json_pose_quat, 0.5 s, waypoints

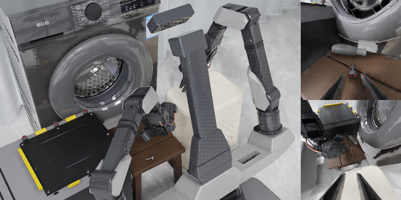R 313 -200 466, 14 44 -88, 95 -31 0, 19. L 337 1 277, 66 28 -70, 39 -92 0, 27. Camera -581 575 1467, 61 -42 -67, -56 -83 0
{"right": {"position": [0.313, -0.200, 0.466], "rotation": [0.142, -0.786, -0.569, -0.195], "gripper": 0.019}, "left": {"position": [0.337, 0.001, 0.277], "rotation": [0.077, -0.902, -0.186, -0.382], "gripper": 0.027}}

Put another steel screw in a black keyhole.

{"left": {"position": [0.344, 0.003, 0.273], "gripper": 0.023}}
